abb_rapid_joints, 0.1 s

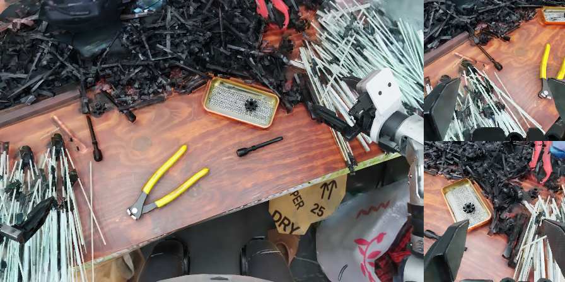R joints -23 -48 -4 3 29 35 48, 347 -193 138, 65 60 -48, 67 -74 -1, 69. L joints 18 39 70 -47 -16 73 -79, 165 277 183, 76 -31 -58, -35 -93 4, 81. Camera 74 2 738, 30 1 -95, 2 -100 0
T_ROB_R: MoveAbsJ [-23.0,-48.3,-4.1,2.9,29.1,35.5,47.6], vmax, fine, tool0;
T_ROB_R: g_MoveTo 69.1;
T_ROB_L: MoveAbsJ [17.9,38.6,69.5,-46.8,-16.2,72.9,-79.4], vmax, fine, tool0;
T_ROB_L: g_MoveTo 81.4;

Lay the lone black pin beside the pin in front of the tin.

T_ROB_R: MoveAbsJ [-22.8,-48.1,-4.1,2.9,29.2,35.4,47.7], vmax, fine, tool0;
T_ROB_R: g_MoveTo 70.1;
T_ROB_L: MoveAbsJ [17.4,38.7,68.8,-46.5,-16.1,73.1,-78.5], vmax, fine, tool0;
